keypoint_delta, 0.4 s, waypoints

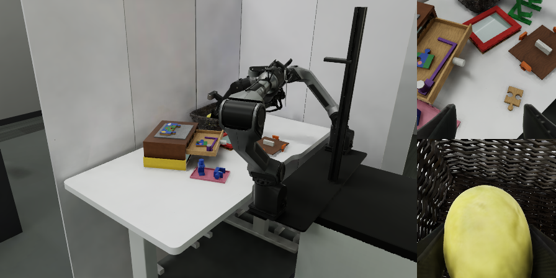R 30 572 1632, -50 83 25, 43 -1 90, 56. L 169 345 1134, -12 64 76, 99 0 16, 49. Camera 636, 0 38 92, 100 -1 0

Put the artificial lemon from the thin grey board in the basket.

R498503502501498510492498492 L500500501504499500495499498
